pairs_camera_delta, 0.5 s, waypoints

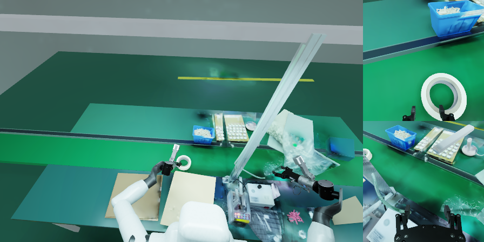R 625 316 1038, -36 -11 93, 90 -31 31, 71. L -40 330 1298, 21 8 97, 94 24 -22, 52. Camera 1248, 1 -68 -73

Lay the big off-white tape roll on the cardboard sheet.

L: position x=+9 y=+4 z=+42 rotation rx=-0.1 ry=+0.0 rz=+0.0 grip=+1
